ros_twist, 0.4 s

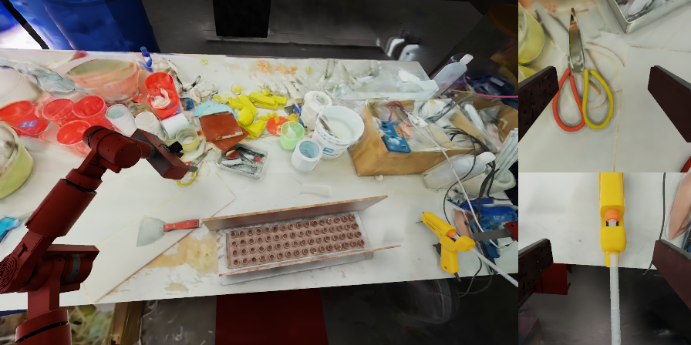R 311 -557 214, 2 2 -100, 5 -100 -2, 80. L 616 323 123, 33 -32 -89, -74 -68 -3, 71. Camera 257 136 739, 45 -9 -89, -6 -100 7

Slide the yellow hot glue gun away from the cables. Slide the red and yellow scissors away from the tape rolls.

right_twist: {linear: {x: 0.001, y: -0.014, z: -0.004}, angular: {x: -0.05, y: 0.05, z: -0.11}}
right_gripper: {position: 0.080}
left_twist: {linear: {x: 0.087, y: 0.051, z: -0.048}, angular: {x: -0.09, y: -0.05, z: 0.18}}
left_gripper: {position: 0.072}
